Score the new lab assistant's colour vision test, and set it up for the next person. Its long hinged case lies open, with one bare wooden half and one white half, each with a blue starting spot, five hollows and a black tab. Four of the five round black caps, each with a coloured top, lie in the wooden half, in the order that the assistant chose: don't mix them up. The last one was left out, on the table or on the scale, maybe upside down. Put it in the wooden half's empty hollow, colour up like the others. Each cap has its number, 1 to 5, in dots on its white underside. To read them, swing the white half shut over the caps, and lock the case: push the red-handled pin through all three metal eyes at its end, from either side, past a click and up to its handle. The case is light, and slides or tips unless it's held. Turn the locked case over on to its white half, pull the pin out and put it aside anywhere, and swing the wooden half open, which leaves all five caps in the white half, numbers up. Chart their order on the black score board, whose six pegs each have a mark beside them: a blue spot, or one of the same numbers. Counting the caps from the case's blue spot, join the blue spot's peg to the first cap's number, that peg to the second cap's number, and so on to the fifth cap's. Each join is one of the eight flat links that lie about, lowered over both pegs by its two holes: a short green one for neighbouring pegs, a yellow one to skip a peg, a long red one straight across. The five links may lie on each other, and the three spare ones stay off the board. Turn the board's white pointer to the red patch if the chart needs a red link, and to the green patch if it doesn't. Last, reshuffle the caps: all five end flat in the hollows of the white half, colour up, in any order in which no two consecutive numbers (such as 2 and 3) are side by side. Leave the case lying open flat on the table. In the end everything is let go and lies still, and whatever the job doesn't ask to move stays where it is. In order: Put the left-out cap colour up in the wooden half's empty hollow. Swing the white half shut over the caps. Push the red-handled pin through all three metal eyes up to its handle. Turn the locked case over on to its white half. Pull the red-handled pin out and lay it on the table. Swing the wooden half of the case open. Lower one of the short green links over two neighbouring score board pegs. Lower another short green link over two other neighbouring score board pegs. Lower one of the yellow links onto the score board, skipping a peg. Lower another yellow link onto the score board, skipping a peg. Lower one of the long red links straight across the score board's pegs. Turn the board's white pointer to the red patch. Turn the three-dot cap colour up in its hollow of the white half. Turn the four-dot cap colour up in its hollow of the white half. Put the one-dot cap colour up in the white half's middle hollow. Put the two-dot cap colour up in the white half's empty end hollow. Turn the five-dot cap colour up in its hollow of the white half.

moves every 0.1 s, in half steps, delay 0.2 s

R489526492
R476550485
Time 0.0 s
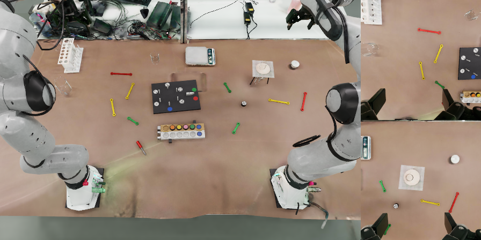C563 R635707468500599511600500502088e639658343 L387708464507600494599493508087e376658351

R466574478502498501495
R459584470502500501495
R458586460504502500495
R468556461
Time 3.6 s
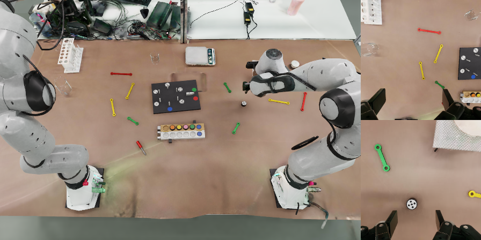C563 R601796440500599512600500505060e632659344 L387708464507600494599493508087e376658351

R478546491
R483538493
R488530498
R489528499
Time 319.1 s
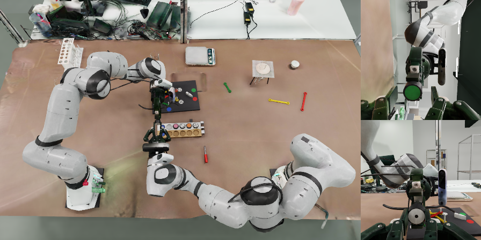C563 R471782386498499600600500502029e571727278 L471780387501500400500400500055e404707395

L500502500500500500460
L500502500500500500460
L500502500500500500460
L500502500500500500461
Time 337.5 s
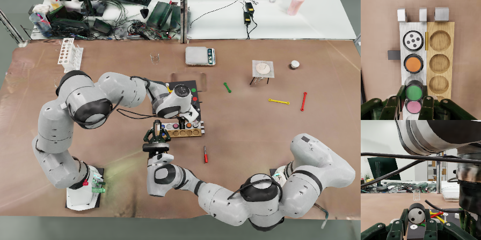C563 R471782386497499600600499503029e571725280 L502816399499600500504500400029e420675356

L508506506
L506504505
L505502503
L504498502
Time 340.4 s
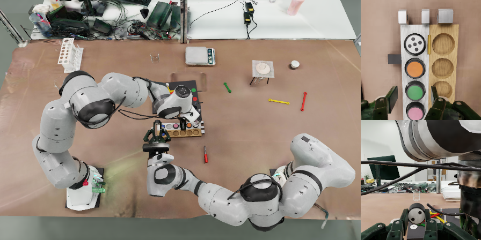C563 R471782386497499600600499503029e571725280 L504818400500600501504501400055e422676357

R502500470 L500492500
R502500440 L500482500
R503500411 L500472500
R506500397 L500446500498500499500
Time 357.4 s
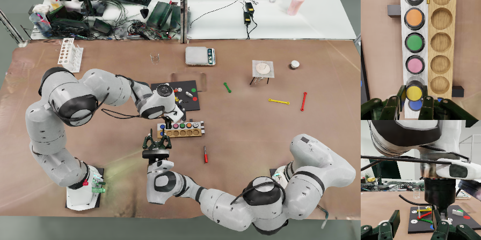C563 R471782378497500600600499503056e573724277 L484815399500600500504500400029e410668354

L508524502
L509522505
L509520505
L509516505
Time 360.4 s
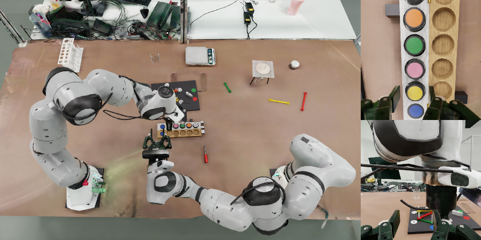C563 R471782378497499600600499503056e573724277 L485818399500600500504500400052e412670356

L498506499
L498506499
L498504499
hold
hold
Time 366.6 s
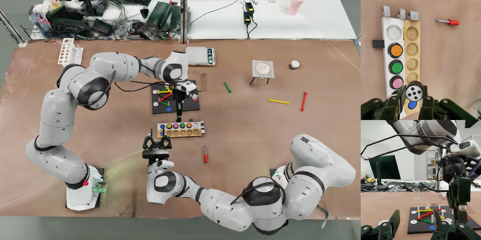C563 R471782378497499600600499503056e573724277 L497797399498580440505440420029e413685376

L467464490441498487490
L469464491441498487490
L468462492441498487490
L468460492441498487490
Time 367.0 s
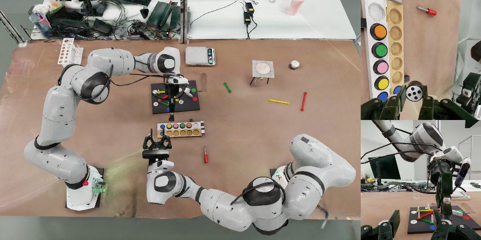C563 R471782378497499600600499503056e573724277 L488793398498561420505421439029e410693385

L469460495441496487490
L469460495441496487490
L468460497443496488490
L469460491443496488490
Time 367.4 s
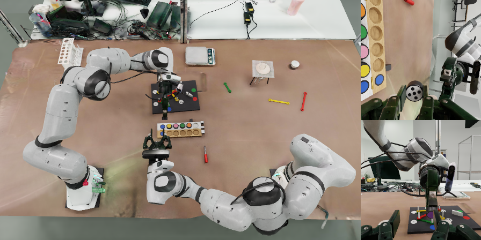C563 R471782378497499600600499503056e573724277 L479788398498537407505407463029e407702392

L473462486447494488490
L484466483458494489490
L499472477472494490490
L509476473482496491490
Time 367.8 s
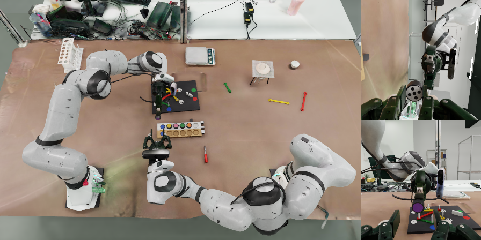C563 R471782378497499600600499503056e573724277 L471785396499512401504401488029e404712397

L516476470489496492490
L516476465492496494490
L512478464492496494490
L510480464492494494490
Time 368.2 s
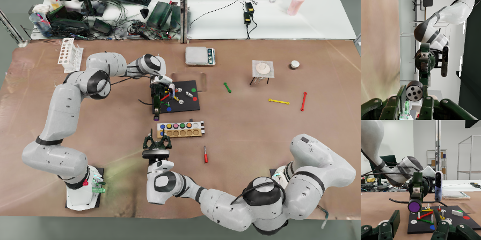C563 R471782378497499600600499503056e573724277 L470784394499504400503400496029e403715399

L508480463494494495490
L508480468496492495490
L509482473497492494490
L509482478499492493490
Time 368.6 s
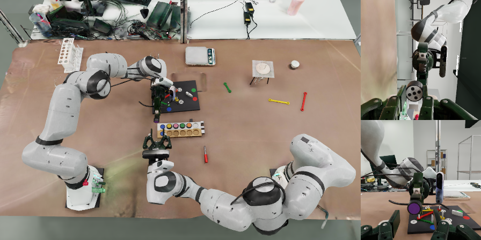C563 R471782378497499600600499503056e573724277 L470784391498501400503400499029e403715398

L509482482499492493490
L510482485499492493490
L510482485498492495490
L510484485497492494490
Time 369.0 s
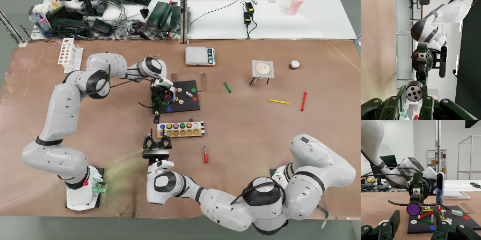C563 R471782378497499600600499503056e573724277 L470783390498501400503400499029e402713398

L506486485498494495490
L498492486
L498498487
L497502492
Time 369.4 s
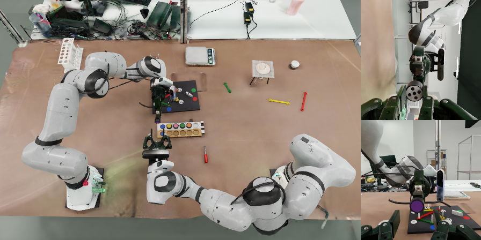C563 R471782378497499600600499503056e573724277 L472781390501501400500400499029e402711398

L498504495
L500504500
L501504503
L503502504
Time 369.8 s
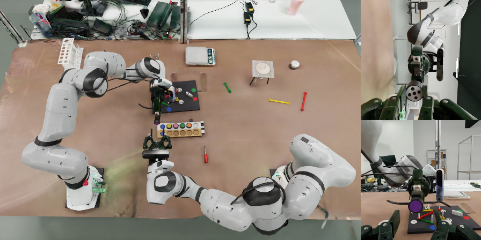C563 R471782378497499600600499503056e573724277 L471781388502500400500400500029e401709397

L503502504
L503502504
L503502504
L503502504
L503502504
L503502504
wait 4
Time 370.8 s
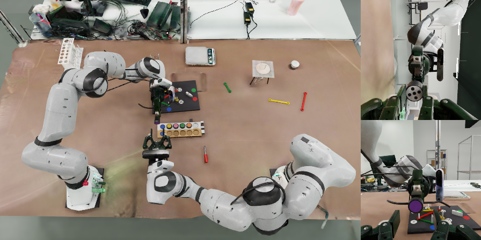C563 R471782378497499600600499503056e573724277 L471781388502501400500400499029e401709397

hold
hold
hold
hold
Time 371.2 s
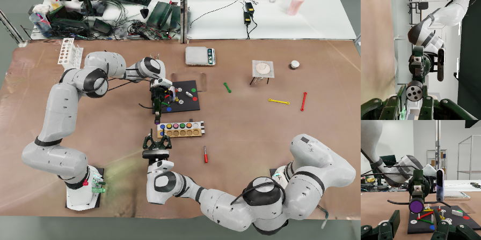C563 R471782378497499600600499503056e573724277 L471781388502501400500400499029e402709397

hold
hold
hold
hold
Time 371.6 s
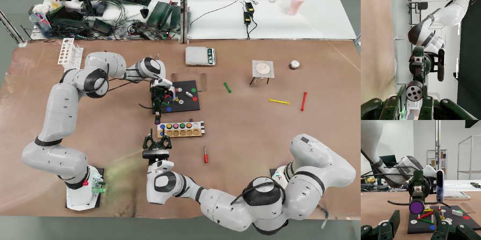C563 R471782378497499600600499503056e573724277 L471782388502500400500400500029e402710397

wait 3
R499500511
R496498521
R496498529
R493500535
R492502537
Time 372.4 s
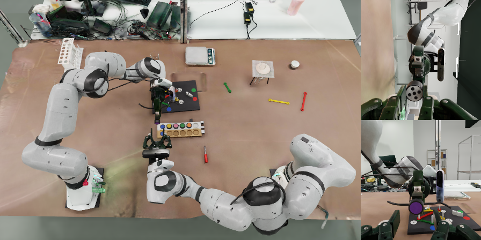C563 R471782379497500600600499503056e573724277 L471781389502500400500400500029e402710397

R493504535
R492504532
R493502530
R492502523
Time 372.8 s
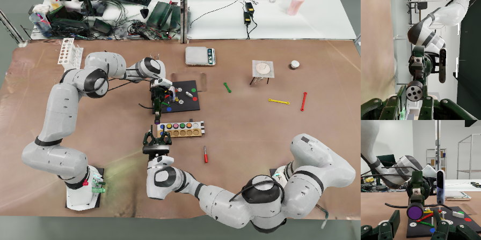C563 R471782383498500600600499502056e572724278 L471781389502500400500400500029e402710397

R492502516
R492502511
R491500509
R491500509
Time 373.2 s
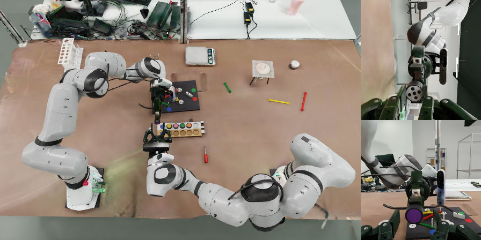C563 R472782386498501600600499502056e571724279 L471781389502500400500400500029e402710397

R491500509
R491500509
R492500507
R491498504
R490498502
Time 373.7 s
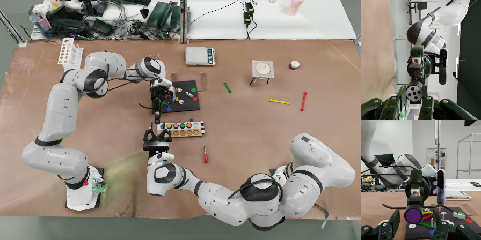C563 R472782387498501600600499502056e571724280 L471781389502500400500400500029e402710397

R492498498
R494500499
R496500498501500503460
R500502500501500503460
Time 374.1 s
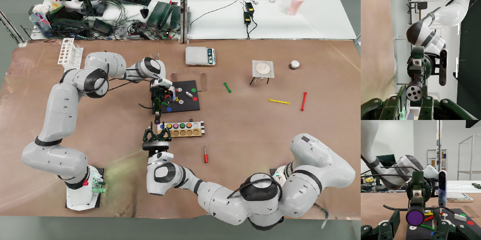C563 R471782387497500600600498503056e571725280 L471781389502500400500400500029e402710397

R500502500501500503460
R502502501499500502460
R502502501499500502471
R503502499499500502471
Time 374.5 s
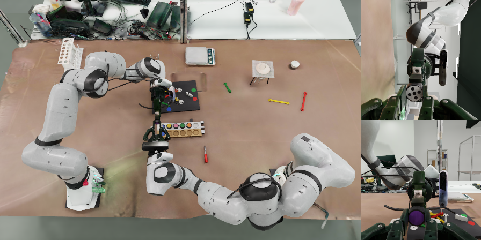C563 R470782387497499600600498503029e570725280 L471781389502500400500400500029e402710397

R503502499499500502471
hold
hold
hold
hold
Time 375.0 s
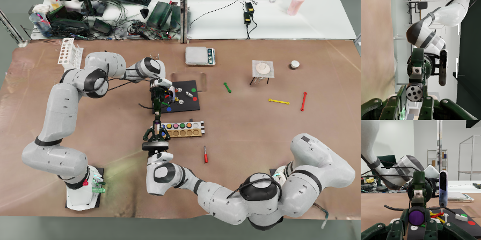C563 R470782387497499600600499503029e570725280 L471781389502500400500400500029e402710397

L501500498500500500527
L501500498500500500527
L501500498500500500527
L501500498500500500520
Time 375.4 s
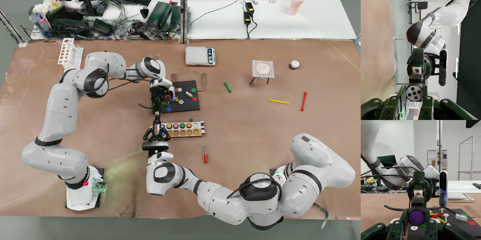C563 R470782387497499600600499503029e570725280 L471781389502500400500400500032e402710397

R502496501 L500500500500500500508
R501494503 L497502501
R501494503
R501494503
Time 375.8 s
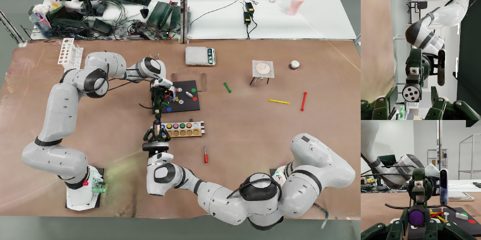C563 R470783387497499600600500503029e570725280 L472781388501500400500400500055e402710397

R502494501
R502494501
R500496500
hold
R502498483 L499502529
R503500468 L498502560
R515506463492508507490 L499502558
R530512464483518516490 L500504547
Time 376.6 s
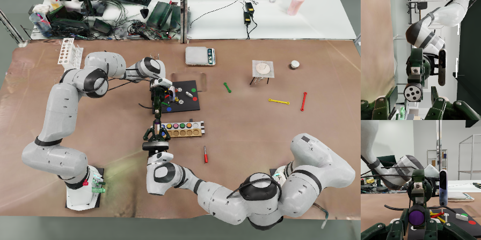C563 R470782387497499600600500503029e570725280 L471781389502500400500400500055e401711398

R547520479472528524490 L503510529
R554524492467534528490 L503510515
R557528503464536531490 L503508508
R558532510463536532490 L503506508
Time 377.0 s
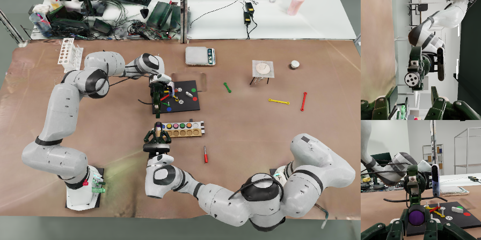C563 R473783384502505600600506498029e571722280 L471780395503501400500400499055e401714399

R557536512462536534490 L503504506
R560538511462538534490 L504504505
R563538506462538534490 L504504502
R564540502461538532490
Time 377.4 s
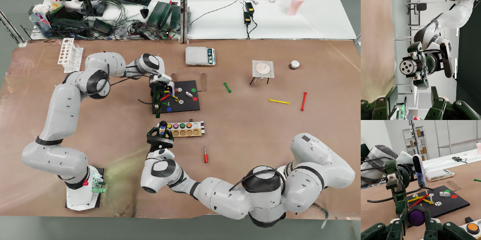C563 R479785387514522596596519481029e570716284 L471781396502500400500400500055e402716399

R565540500461538532490
R564540498460538533490
R563540497460536533490
R558540497459536535490
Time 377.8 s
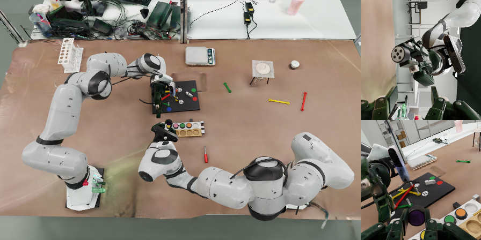C563 R486789390525540588588528462029e570709289 L471781396501500400500400500055e403717399

R556542496459534535490
R555542495459534535490
R555542495459534535490
R554540492459536535490
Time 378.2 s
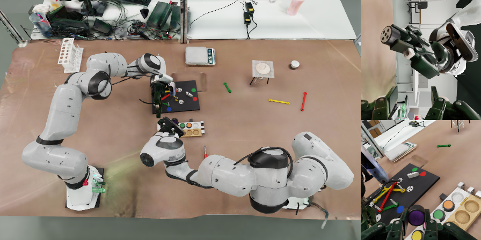C563 R494792393531557576576533444029e571701295 L471781396501500400500400500055e403717399

R552538491459536535490
R548536489459536535490
R547536488459536535490
R547534488459536535490
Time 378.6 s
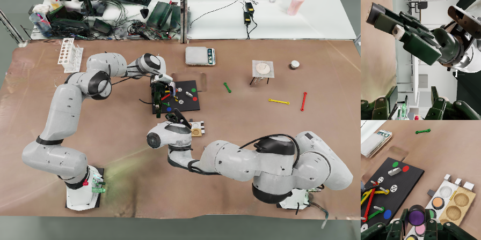C563 R501796396531574560561533428029e574693302 L471781396501500400500400500055e403717399

R545532487459534535490
R543530486459534535490
R543528486459534535490
R541526486459532535490
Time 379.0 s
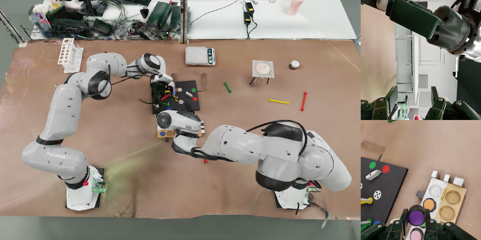C563 R508801399527587542542529414029e577686310 L471781396501500400500400500055e403717399

R540524489459530535490
R538522488459530535490
R537524490461528536490
R532526490465526533490
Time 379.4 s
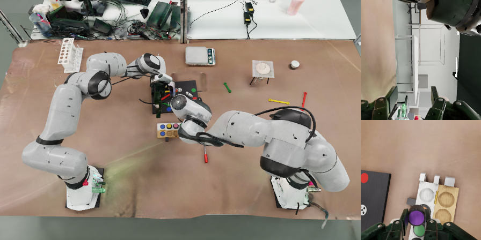C563 R516805401518596523523519405029e582679319 L471781396501500400500400500055e403717399

R523520487470520527490
R511522483478514520490e522484541
R499522481485508515490
R491522479490504511490
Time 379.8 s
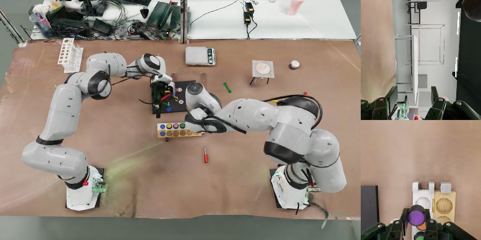C563 R522809402507599507509507401029e586676327 L471781396501500400500400500055e402717399

R491522482491504509490
R492522485491502509490
R494524490492502507490
R495526493492502507490
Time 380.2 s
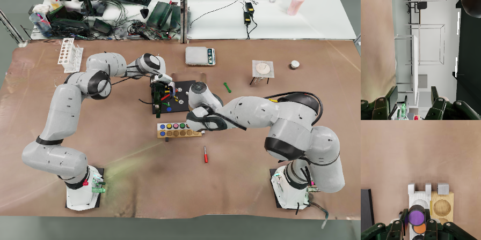C563 R522812401504600504506504400029e587675329 L471781396501500400500400500055e402717399

R494524495495502506490
R493520496495502506490
R493518496495502504490
R492516498
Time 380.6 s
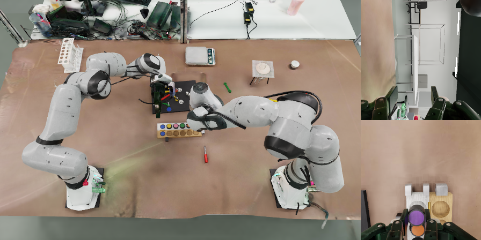C563 R523813401503600502505502400029e587675330 L471781396501500400500400500055e402717399

R492514498
R490514497
R494514499
R495512502
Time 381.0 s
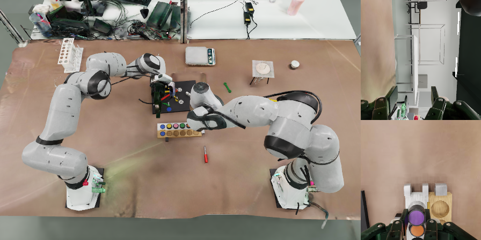C563 R523814400502600501505501400029e586675331 L471781396501500400500400500055e402717399

R495508504
R494504503
R494500503
R492496503
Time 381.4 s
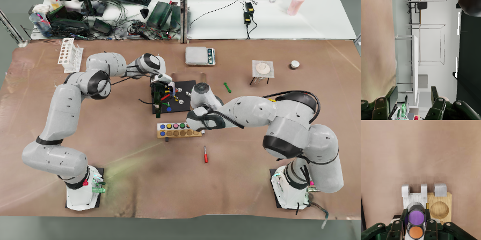C563 R523816400501600500504500400029e586676331 L471781396502500400500400500055e402717399

R494496503
R497498501
hold
hold
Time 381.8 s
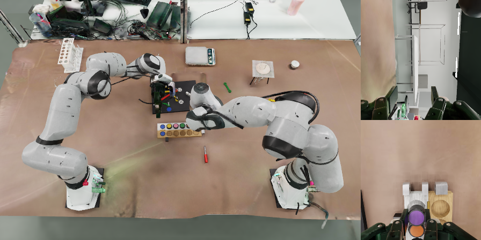C563 R522815400500600500505500400029e585676331 L471781396502500400500400500055e402717399

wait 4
R504500502
R505500503
R505500503
R504500502
R503506499
R503510499
R501516498
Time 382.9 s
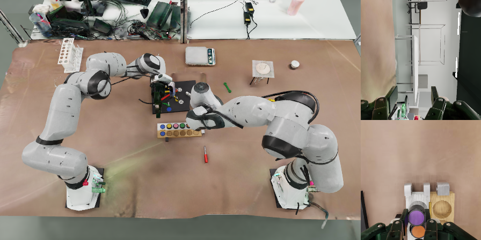C563 R522816401501600500504500400029e585677331 L471781396502500400500400500055e402717399

R501518498
R498514499
R497510501
R496504503
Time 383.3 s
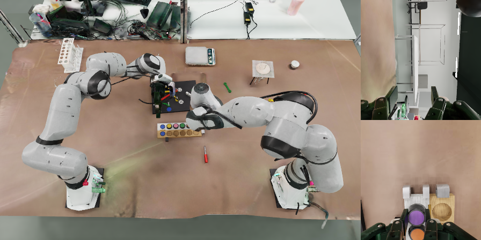C563 R523817401501600500504500400029e584677331 L471781396502500400500400500055e402717399

R496502503
hold
hold
hold
hold
